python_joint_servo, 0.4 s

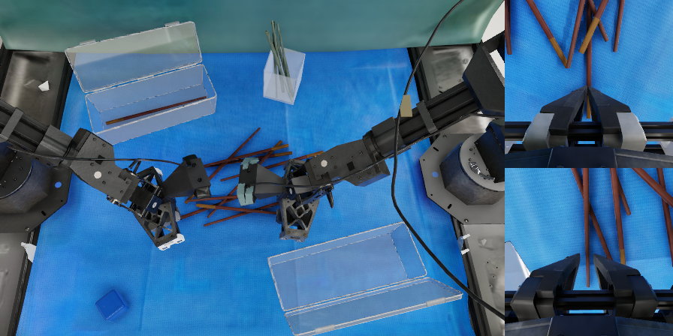R joints 11 17 27 -5 35 21, -62 -75 21, 2 19 -98, 99 -11 0, 14. L joints -17 7 44 16 29 -50, -67 152 20, 7 -22 -97, -94 -35 1, 0. Camera -316 4 798, 42 -2 -91, -2 -100 1
right.servo_j([0.186, 0.295, 0.476, -0.088, 0.619, 0.369])
right.gripper.move(0.014)
left.servo_j([-0.296, 0.114, 0.773, 0.271, 0.504, -0.881])
left.gripper.move(0.000)

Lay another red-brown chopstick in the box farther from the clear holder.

right.servo_j([0.187, 0.316, 0.475, -0.087, 0.619, 0.376])
left.servo_j([-0.305, 0.125, 0.776, 0.265, 0.506, -0.871])
